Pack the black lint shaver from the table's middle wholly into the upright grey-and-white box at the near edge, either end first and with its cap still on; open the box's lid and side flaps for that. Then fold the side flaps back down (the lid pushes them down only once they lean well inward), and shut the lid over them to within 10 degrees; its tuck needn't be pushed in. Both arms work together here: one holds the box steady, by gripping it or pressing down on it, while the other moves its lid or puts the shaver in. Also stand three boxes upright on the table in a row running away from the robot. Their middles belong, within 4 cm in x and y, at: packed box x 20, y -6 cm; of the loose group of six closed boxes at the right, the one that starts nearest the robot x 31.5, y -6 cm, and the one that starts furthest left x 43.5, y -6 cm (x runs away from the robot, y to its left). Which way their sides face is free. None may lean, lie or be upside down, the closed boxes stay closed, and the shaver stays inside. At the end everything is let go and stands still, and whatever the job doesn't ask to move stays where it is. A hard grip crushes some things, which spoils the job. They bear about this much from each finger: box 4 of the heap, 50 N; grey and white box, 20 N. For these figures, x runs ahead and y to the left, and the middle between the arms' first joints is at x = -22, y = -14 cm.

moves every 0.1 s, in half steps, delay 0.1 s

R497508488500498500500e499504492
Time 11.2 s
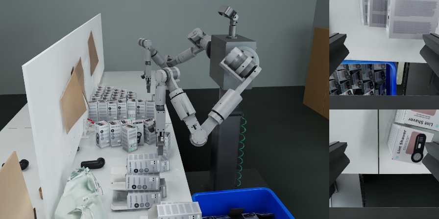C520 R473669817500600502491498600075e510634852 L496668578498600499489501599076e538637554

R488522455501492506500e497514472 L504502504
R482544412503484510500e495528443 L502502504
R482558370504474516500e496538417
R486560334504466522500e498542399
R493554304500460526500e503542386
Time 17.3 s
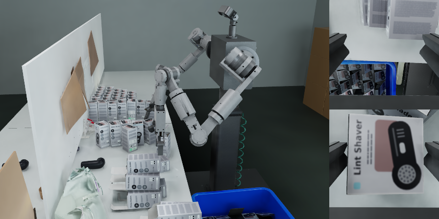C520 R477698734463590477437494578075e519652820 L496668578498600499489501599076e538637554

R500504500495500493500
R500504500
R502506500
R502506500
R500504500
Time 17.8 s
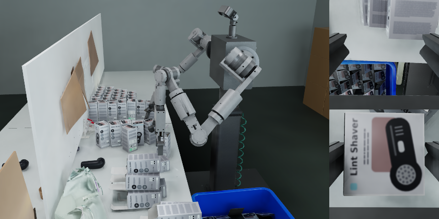C520 R477699734467591474438500578075e520653822 L496668578498600499489501599076e538637554

R500504498
R502506498
R502506500
R500504500
R500504500
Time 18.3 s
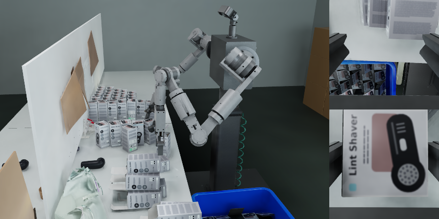C520 R477700733467591474438500578075e521653822 L496668578498600499489501599076e538637554

hold
hold
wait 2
R500500500500500500495
R500500500500500500495
R500502500500500500491
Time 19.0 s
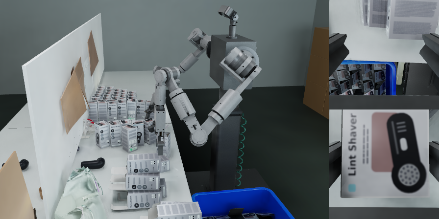C520 R477700733467591474438500578073e521653822 L496668578498600499489501599076e538637554

R500500500500500500491
R500500500500500500491
R500500500500500500491
R500500500500500500491
R500502500500500500495
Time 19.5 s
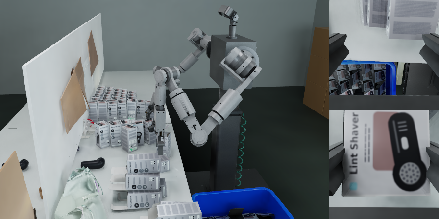C520 R477700733467591474438500578063e521653822 L496668578498600499489501599076e538637554

R502502500500500500495
R502500500500500500495
R500500500500500500506
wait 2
R503496488500496498500e489494493
R512482461499484494500e462478480
R520464438499474488500e431458469
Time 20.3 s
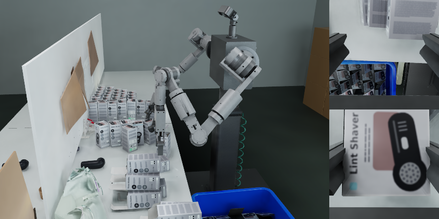C520 R478700732469591473436500576063e519651821 L496668578498600499489501599076e538637554

R525446426497468486500e413440460
R525436430497466486500e413432462
R521438448499472488500e427434465
R513456469501484492500e454454476
R505482488500494498500e481482490
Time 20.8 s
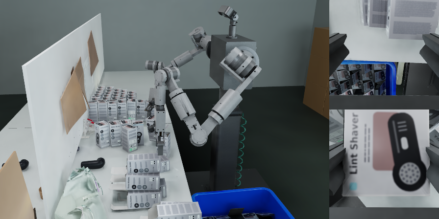C520 R484687716488593466419510557063e501638813 L496668578498600499489501599076e538637554

R500496498
hold
hold
hold
R497500492e498500496
R484500474498502500500e498498482
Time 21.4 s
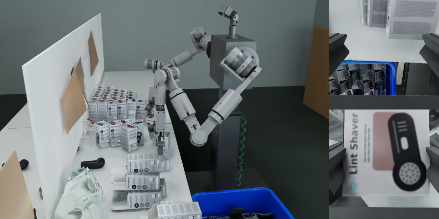C520 R485686715489594467418510556063e499636811 L496668578498600499489501599076e538637554

R468502453496504500500e497496466
R454504431494506501500e499492450
R444506416494508503500e498488438
R438512410496510504500e499484426
R436514408498508504500e504482420
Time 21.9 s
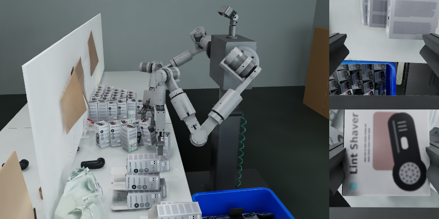C520 R474688700486592464421512560063e499634800 L496668578498600499489501599076e538637554

R438518410499508506500e506480416
R442520416499508508500e510478419
R447524427501504510500e513478425
R454526437503504510500e515476429
R463524448505502509500e514476435
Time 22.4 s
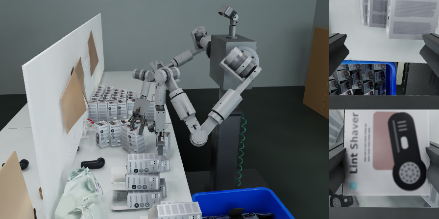C520 R458694679478591465425507565063e501629780 L496668578498600499489501599076e538637554

R472518461505500509500e513480447
R480514474503502506500e512486463
R489508485502500504500e508492479
R497502494e503496490
hold
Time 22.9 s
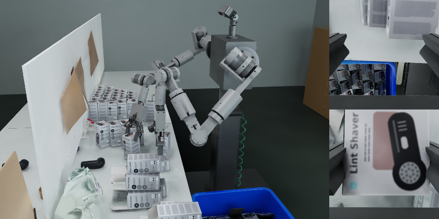C520 R452698672472591468425500566062e503625770 L496668578498600499489501599076e538637554

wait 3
R500502500
R498504500
R500506500
R500506500
R500506500e517510490
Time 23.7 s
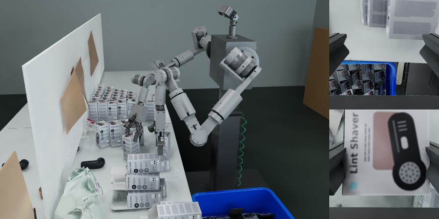C520 R452698672472591468425500566062e504626770 L496668578498600499489501599076e538637554

R500506500e519512488
R504506500
R502506500
R500506500
R500506500
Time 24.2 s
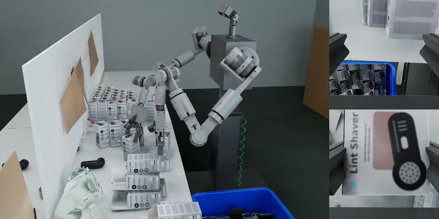C520 R452700672472591468425500566062e506627769 L496668578498600499489501599076e538637554

R500504500e513506491
R500506500e515508489
R502506498
hold
hold
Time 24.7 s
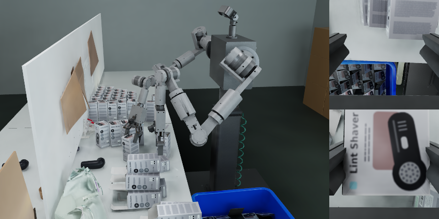C520 R451700671472590468425500566062e508628768 L496668578498600499489501599076e538637554

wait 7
R502502502502500500514
R502500502502500500513
R500500500500500500510
hold
hold
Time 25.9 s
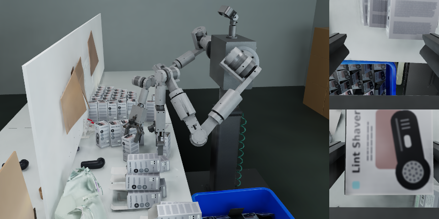C520 R451700671472590468425500566073e508628767 L496668578498600499489501599076e538637554

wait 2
R498500504
R495498508500502500500
R499488508
R503478506
R505474509
R507474509
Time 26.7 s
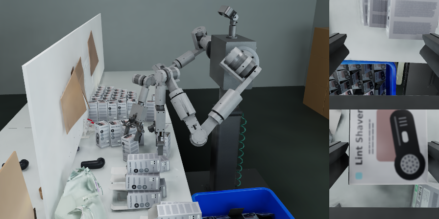C520 R452698673472591468425499566073e508629768 L496668578498600499489501599076e538637554

R505480507e510508499
R505480507e510508497
R507478509
R507474509
R505474509
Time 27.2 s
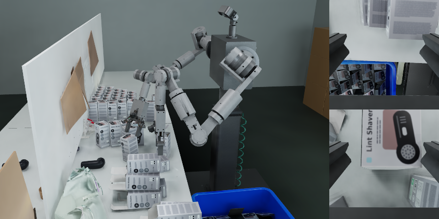C520 R453691675471591469425499566073e508630769 L496668578498600499489501599076e538637554

R503480506
R502490502
Re509504495
Re509504495
hold
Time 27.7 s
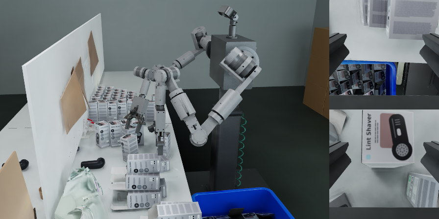C520 R453688676471590469425499567073e508630770 L496668578498600499489501599076e538637554

hold
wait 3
R496500502498500502500e499504506
R487498505493498505500e500516524
R475498512487498509500e500532546
R466496521481498512500e501546572
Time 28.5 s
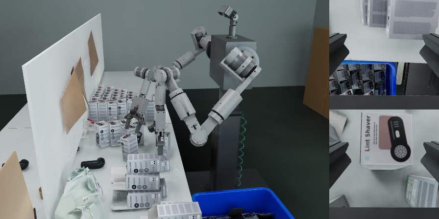C520 R452687676469588465425500566073e509633774 L496668578498600499489501599076e538637554

R467494533476496518500e507556595
R476488546474492522500e515562616
R491484555474490524500e524560629
R512478563476488524500e533554638
R538472566478486524500e543546641
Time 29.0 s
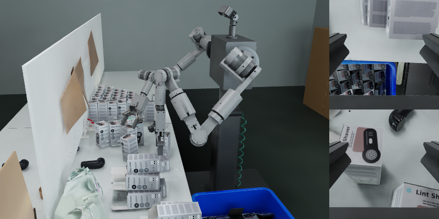C520 R447683686458571444420500560073e512646801 L496668578498600499489501599076e538637554

R562468566478484522500e551536643
R584466562480482520500e555524638
R597464555482482518500e556512628
R602466548487482515500e552502611
R595470539489484511500e544496591
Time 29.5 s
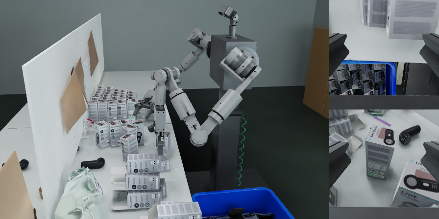C520 R467673700456550425412494547073e525653834 L496668578498600499489501599076e538637554

R578476530491486507500e534492568
R548486519496492504500e522494540
R517496508e509498515
hold
hold
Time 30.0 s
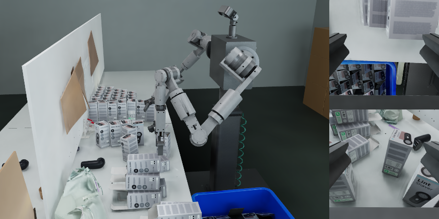C520 R480668705461544419409492540073e532653847 L496668578498600499489501599076e538637554

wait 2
R505528494500502498500e516510496
R530602481503506492500e562534478
R576682465506508484500e617556457
R631718456510506483500e650556446
R655692459509502487500e646540448
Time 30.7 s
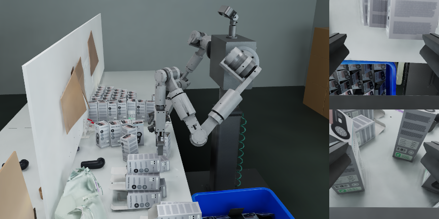C520 R490694700460549422410497544073e546659842 L496668578498600499489501599076e538637554

R623622470507498491500e602520466
R555548487e544506486
R510506497
hold
hold
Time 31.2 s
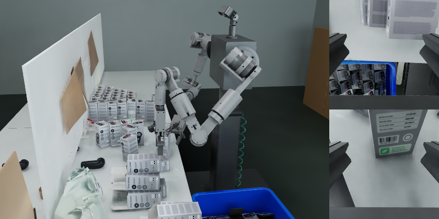C520 R511716696464554424410501544073e564664835 L496668578498600499489501599076e538637554

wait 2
R495502493
R487502489
R491502493
R491500493
R491500489
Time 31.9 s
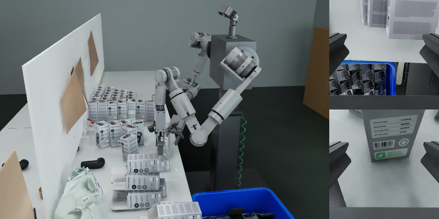C520 R508716694463554424410500544073e563664833 L496668578498600499489501599076e538637554

R491500489
R491500491
R491502493498500502500
R491502491
R495502493
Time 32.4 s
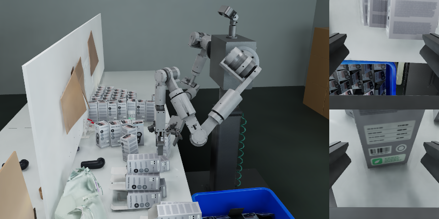C520 R506716692463553424410500544073e561664832 L496668578498600499489501599076e538637554

R495500493
R494500495
R494500495
R494500495
R496500496
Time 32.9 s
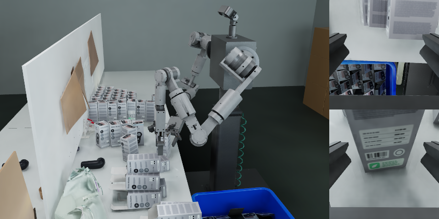C520 R504716691463553424410500544073e559664830 L496668578498600499489501599076e538637554

R496500496
R498500496
R496500498
R496502498
R496502496
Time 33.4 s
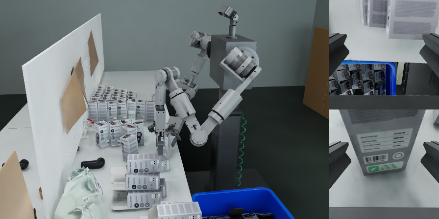C520 R503716690463553424410500544073e558665829 L496668578498600499489501599076e538637554

R496500496
R498500498
R498500498
R496502498
R496500496
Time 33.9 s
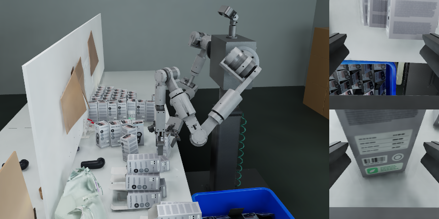C520 R502716689463553424410500544073e558665829 L496668578498600499489501599076e538637554

R496500496
hold
hold
hold
hold
R500506498 L500500500500500500460
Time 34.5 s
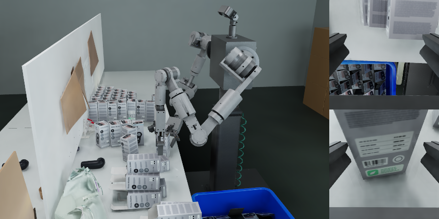C520 R502716688463553424410500544073e557665828 L496668578498600499489501599076e538637554

R498510498 L500500500500500500460
R498512496500500498500 L500500500500500500460e505480466
R496512496 L502500500500500500460e508474457
R495506493 L502500496500500500473
R493502491 L500500500500500500488
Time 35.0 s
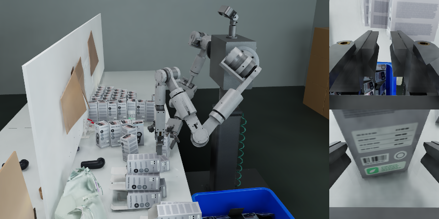C520 R501719688463554424410501544073e556665827 L496668577498600498489501599007e539634550

R491500491 Le506472462
R491500491 Le507466452
R491500489
R491500489
R493498489500490500500
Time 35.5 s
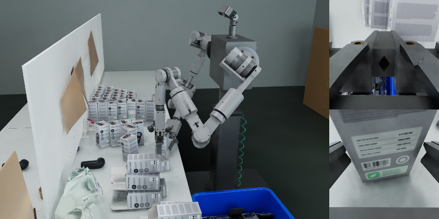C520 R499719685463554424410501544073e552664825 L495668577497600498489501599000e539631545

R497498488500480500500 Le505472466
R493500493500486500500 Le505470464
R495500493500488500500
R499498490500484500500
R497498492500486502500
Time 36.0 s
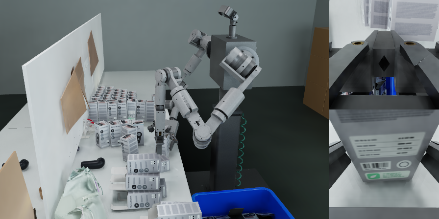C520 R499719682474554420405501531073e537661826 L496668577497600498489501599000e540628542

R495498493500492500500
R497500494 Le502482480
R497500492e511506491 Le502482480
R499500492e519510492
R501500494
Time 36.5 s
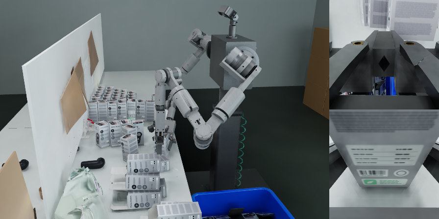C520 R498719680478553418403500526073e529658826 L496668578498600499489501599000e540626540

R500500496
R498500496
R498500496
R498500496
R500500496 Le501490490
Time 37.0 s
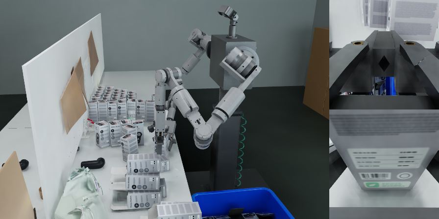C520 R498719679478554418404501526073e531658824 L496668578498600499489501599000e540626539

R500500496e511506493 Le501490490
R498500496e511506493
R501500494
R499500494
R499500494
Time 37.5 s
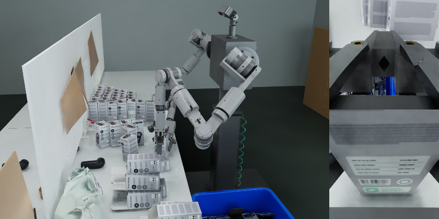C520 R498719678478553418404501526073e532659823 L496668578498600499489501599000e541625538

R498502496
hold
hold
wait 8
R500500500500500500495
R500498500500500500495
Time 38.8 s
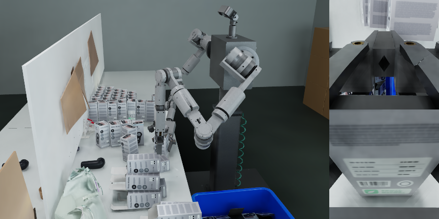C520 R497719677478554418404501527073e532659822 L496668578498600499489501599000e541625538

R500500500500500500495
hold
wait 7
R500500500500500500495
R500500500500500500495
R500498500500500500495
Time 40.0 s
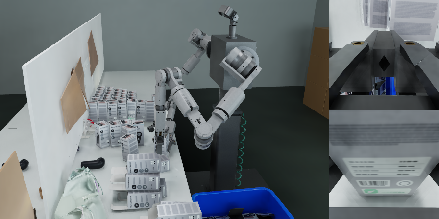C520 R497719677478554418404501527069e532659822 L496668578498600499489501599000e541625538

R500500500500500500507
hold
hold
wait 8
L497500508500502500500e496500502
L491500531504512502500e487498509
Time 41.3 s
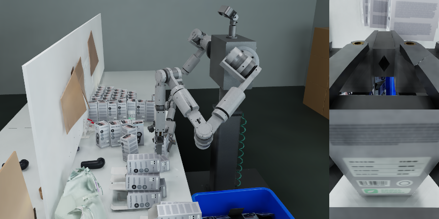C520 R497719677478554418404501526069e532659822 L496668578498600499489501599000e540625538

L482500565506524503500e474494518
L475500594508534505500e459488528
L472496622511544507500e448484539
L478494643511552507500e439478546
L487492659511558507500e430470556
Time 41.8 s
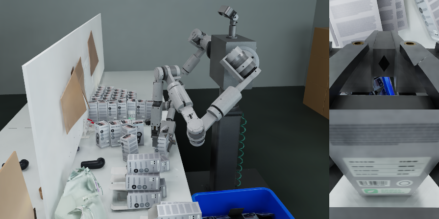C520 R497719677478554418404501526069e532659822 L490668600494600506519495598000e531621545

L500490671511564507500e426460563
L514490674509568507500e425450571
L528492669507570509500e424442577
L541496659505572509500e430434582
L553502642501570506500e434424584
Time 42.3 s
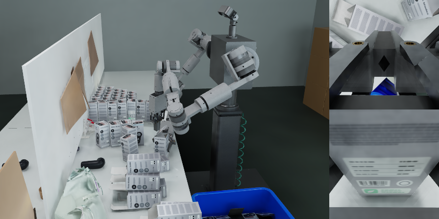C520 R497719677478554418404501526069e532659822 L494667645495598518572491568000e513609562

L559508622499568506500e441418587
L559516600495564506500e452414586
L557524576493558505500e460410587
L549528553491554505500e470408582
L537530532489548505500e479410576
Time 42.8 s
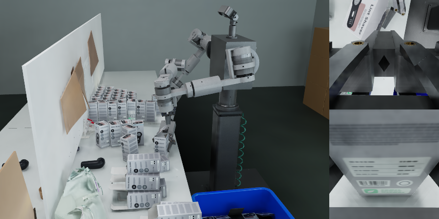C520 R497719677478554418404501526069e532659822 L509671672502599516599496516000e499588584

L527530517487542505500e487416573
L514528503487534505500e494422566
L505526494489528505500e499430554
L495522489491522505500e502440544
L493516489491516505500e505454537
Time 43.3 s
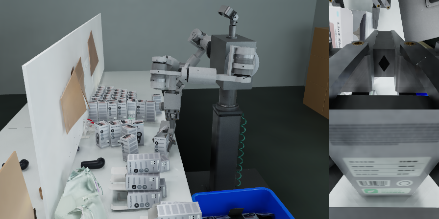C520 R497719677478554418404501526069e532659822 L514679674501600505598500482000e497569600

L493510491494512503500e505466529
L495506493496508502500e503480514
L496502498e502492504
hold
hold
